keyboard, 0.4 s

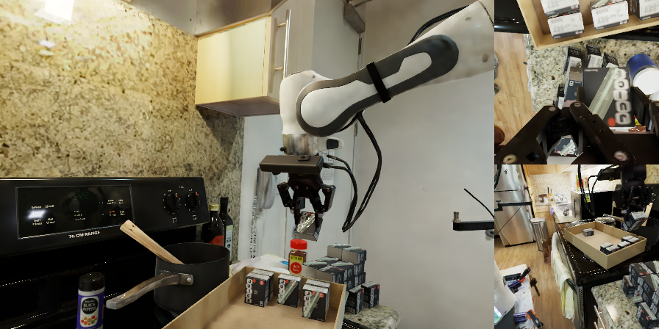R 154 130 726, 16 97 19, -81 2 58, 48. Camera 325, 0 0 100, 100 -5 0

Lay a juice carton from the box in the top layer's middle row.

> d70 f29 w56 k23 e8 j19 x11
